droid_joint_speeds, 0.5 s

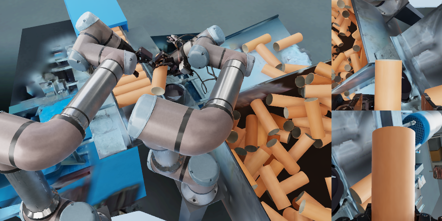R joints 46 -101 118 -90 -48 -23, 458 -242 425, 33 62 -71, 33 63 70, 56. L joints 50 -80 93 -112 -128 -15, 429 -177 485, -30 -57 -77, 36 68 -64, 88. Camera -317 56 1390, 50 -21 -84, -39 -92 0

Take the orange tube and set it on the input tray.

[0.00, 0.00, 0.00, 0.01, 0.00, -0.01, 0.80, -0.01, 0.01, 0.02, -0.03, 0.00, -0.02, 0.00]
